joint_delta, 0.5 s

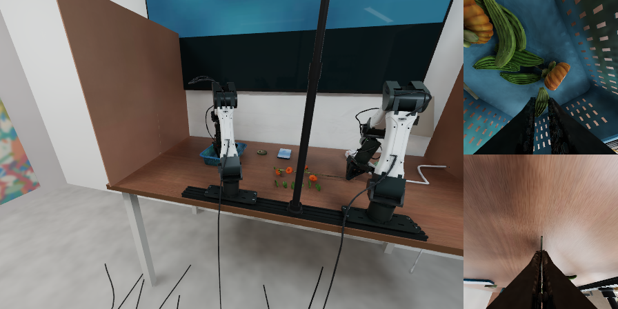R joints -9 109 63 -50 -18 74, 302 -245 21, -4 31 -95, -99 -11 0, 1. L joints 24 121 84 -59 -1 64, 332 398 34, -8 -3 -100, -65 -76 8, 20. Camera -597 77 459, 89 25 -38, 27 -96 0

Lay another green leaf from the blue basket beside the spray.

R500500500500500500499 L470416580379506264497
